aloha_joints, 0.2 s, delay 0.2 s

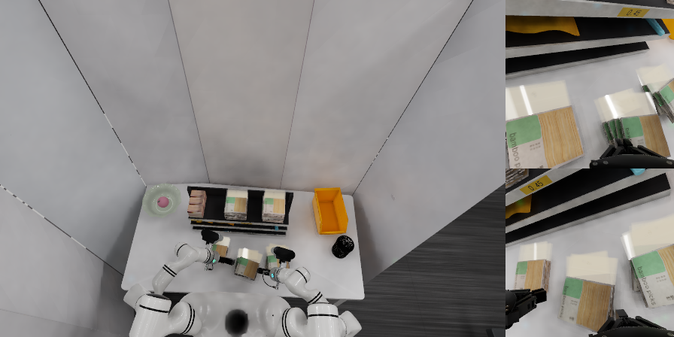R joints 0 110 -125 -115 -153 -72 229, 248 -78 66, 27 38 -89, -8 -91 -41, 0. L joints -14 -109 112 97 132 71 -190, 290 63 66, 17 -49 -85, -40 -83 40, 0. Camera -99 -35 1416, 56 2 -83, 5 -100 1
[-0.251, -1.908, 1.959, 1.689, 2.301, 1.233, -3.314, 0.00, 0.003, 1.924, -2.185, -2.000, -2.678, -1.255, 3.995, 0.00]

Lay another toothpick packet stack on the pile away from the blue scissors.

[-0.241, -1.924, 1.976, 1.629, 2.306, 1.179, -3.269, 0.00, -0.016, 1.932, -2.205, -1.939, -2.689, -1.186, 3.969, 0.00]
